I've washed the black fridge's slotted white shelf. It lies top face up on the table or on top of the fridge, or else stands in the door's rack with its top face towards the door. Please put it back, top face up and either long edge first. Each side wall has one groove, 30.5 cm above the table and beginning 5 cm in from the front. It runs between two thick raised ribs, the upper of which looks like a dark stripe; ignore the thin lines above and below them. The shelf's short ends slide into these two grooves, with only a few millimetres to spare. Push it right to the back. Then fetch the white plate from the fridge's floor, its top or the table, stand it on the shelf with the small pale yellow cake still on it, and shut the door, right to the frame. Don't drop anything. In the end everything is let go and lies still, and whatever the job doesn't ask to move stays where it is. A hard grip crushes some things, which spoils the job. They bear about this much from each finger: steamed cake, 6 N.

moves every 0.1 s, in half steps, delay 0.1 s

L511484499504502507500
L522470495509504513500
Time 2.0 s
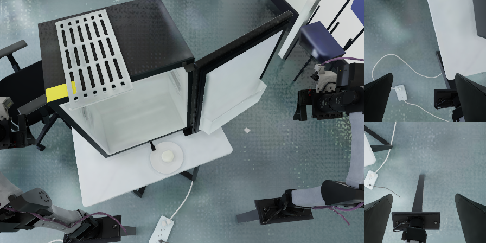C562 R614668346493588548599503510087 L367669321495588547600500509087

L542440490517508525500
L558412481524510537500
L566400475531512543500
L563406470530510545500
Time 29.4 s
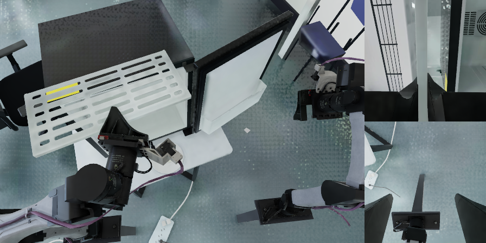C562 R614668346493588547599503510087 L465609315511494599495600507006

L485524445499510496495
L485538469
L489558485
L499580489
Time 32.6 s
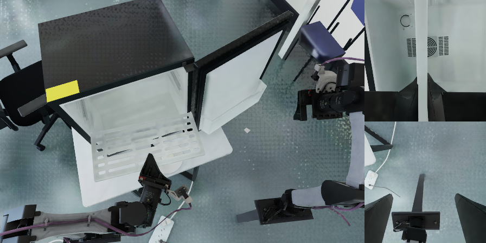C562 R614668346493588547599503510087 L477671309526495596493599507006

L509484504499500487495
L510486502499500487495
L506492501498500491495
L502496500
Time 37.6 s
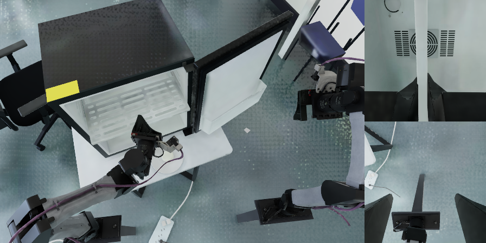C562 R614668346493588547599503510087 L465669347512495599498600506006

L480500555
L477498558
L479500552
L483500545
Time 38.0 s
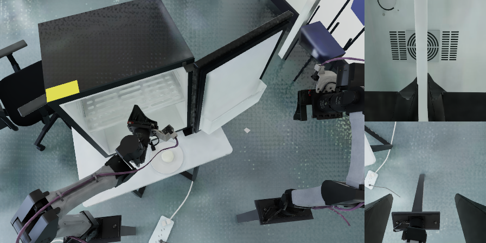C562 R614668346493588547599503510087 L461669357512495599498600506006

L488498540
L486498538
L490500533
L495500519
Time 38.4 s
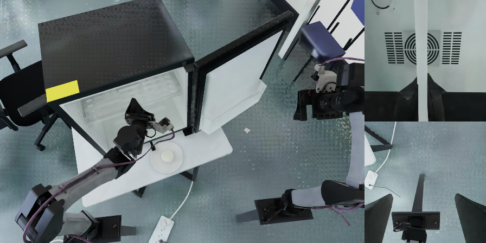C562 R614668346493588547599503510087 L458669364512495599498600505006

L496500516
L497498514
L494498515
L494498517
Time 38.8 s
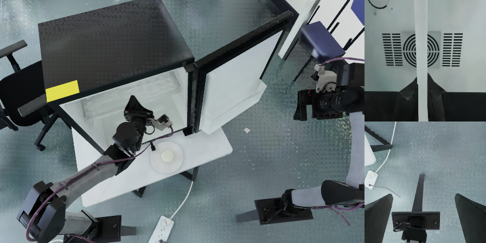C562 R614668346493588547599503510087 L457669367512495599498600505006

L496500517
L496500517
L495500513
L493500513
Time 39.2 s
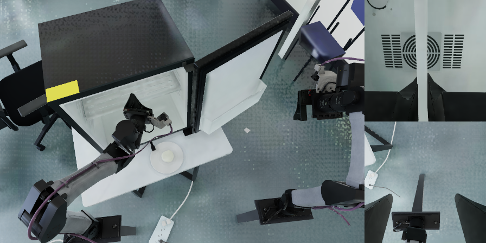C562 R614668346493588547599503510087 L456669369513495599499600505006

L493500513
L493500513
L493500513
L493500513
L493500513
L493500513
L493500513
L493500513
L493500513
L493500513
L493500513
L493500513
L493500513500500500540
L493500513500500500540
L496504509498500500540
L504516501496500501528
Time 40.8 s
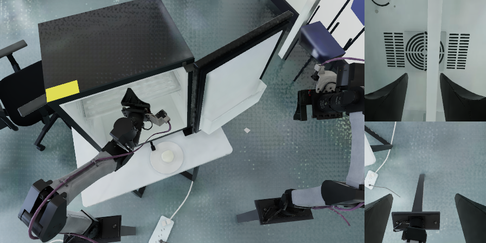C562 R614668346493588547599503510087 L455666371512493599500600507051

L504518499495500503521
L505516497496500501508
L503512497
L503510497
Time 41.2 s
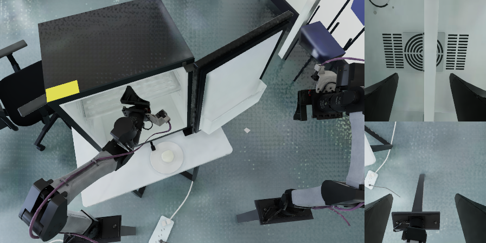C562 R614668346493588547599503510087 L455667371512494599499600506072

L500510498
L502508490
L505506481
L517504455
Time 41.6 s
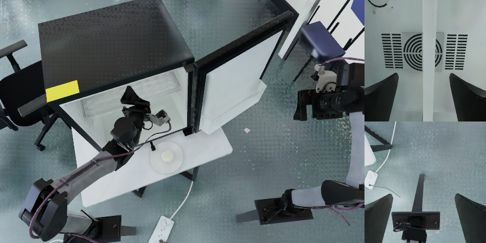C562 R614668346493588547599503510087 L455668371513494599499600506072

L524504430
L513496437
L504486433502494499500
L502490426500492498500
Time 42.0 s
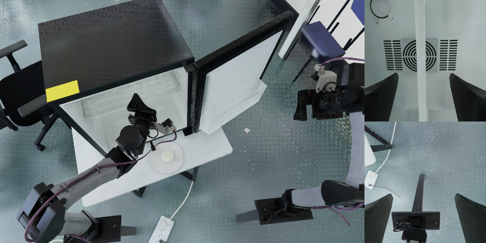C562 R614668346493588547599503510087 L461669362515496599499600504072

L505496429500492500500
L502514435493490496500
L497538437485486494500
L500554434479484493500
